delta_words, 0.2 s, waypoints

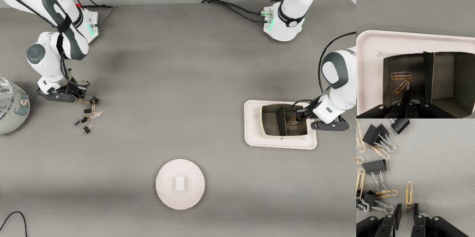R -522 1016 488, 0 100 1, -100 0 10, 24. L 459 941 328, -19 98 2, -98 -19 0, 2. Camera 1035, -4 94 34, 100 4 0

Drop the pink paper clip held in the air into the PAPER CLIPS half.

R left 2 down 3 near 5 tipaway 0 close 1 L down 12 away 1 tipnear 1 ccw 1 tipleft 1 close 2
